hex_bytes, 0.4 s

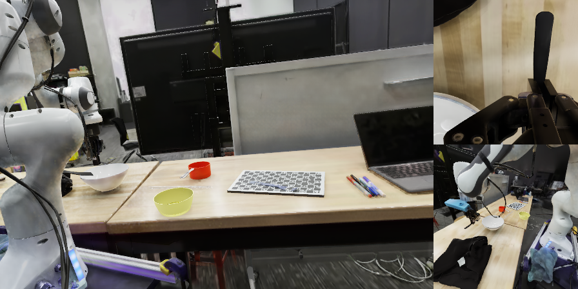R -542 293 1152, -1 100 1, 9 -1 100, 9. Camera 375, -3 23 97, 99 11 0

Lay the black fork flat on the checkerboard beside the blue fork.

52F7E974C7FA7FC841FFE
